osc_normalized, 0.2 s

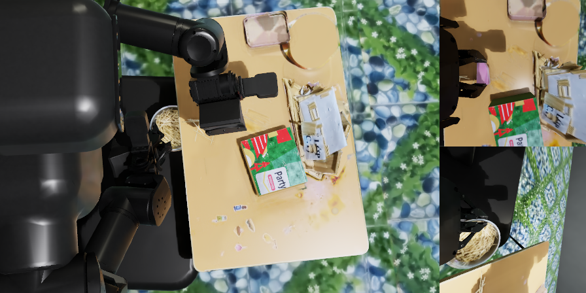R 83 107 -57, 6 67 -74, 100 0 9, 7. L 278 117 34, 17 0 -98, 0 -100 1, 50. Camera 226 -184 1331, 2 16 -99, 99 -11 0

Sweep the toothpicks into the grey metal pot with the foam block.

[-0.001, -0.053, 0.000, -0.004, -0.003, 0.006, 1.00, 0.082, -0.030, -0.054, -0.005, -0.004, 0.003, 0.10]
